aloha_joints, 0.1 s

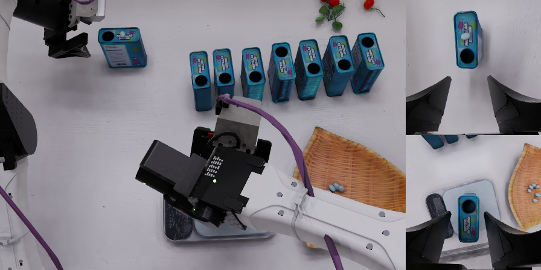R joints 64 108 90 -61 40 73, 241 9 133, 64 -15 -75, -21 -98 1, 61. L joints 7 149 150 -84 40 96, 526 291 100, 17 -63 -76, -98 -4 -18, 69. Camera 1 13 855, 39 5 -92, 4 -100 -4
[0.118, 2.606, 2.610, -1.467, 0.702, 1.683, 0.79, 1.114, 1.892, 1.573, -1.058, 0.700, 1.272, 0.70]

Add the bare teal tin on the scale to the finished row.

[0.118, 2.606, 2.610, -1.467, 0.702, 1.683, 0.78, 1.113, 1.892, 1.561, -1.051, 0.702, 1.270, 0.71]
